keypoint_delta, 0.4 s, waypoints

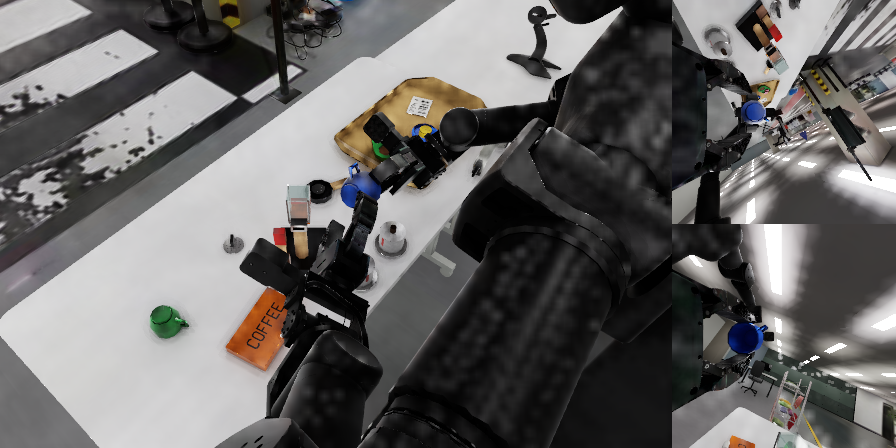R 50 611 556, -57 -38 -73, -52 85 -4, 60. L 25 589 490, 17 15 97, 52 -86 4, 74. Camera 918, 0 79 62, 100 0 0

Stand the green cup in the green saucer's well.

R521507598522605446560531465 L444529486445570517434555449
